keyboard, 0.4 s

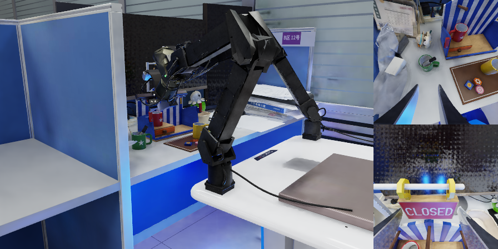R -102 123 1326, -65 26 71, 74 0 68, 87. L -104 206 1012, -38 67 63, 86 0 52, 31. Camera 365, 0 25 97, 100 0 0

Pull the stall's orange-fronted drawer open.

R> d28 r4 s23 q1 l1 L> d11 f26 w48 k3 q3 l2 x1
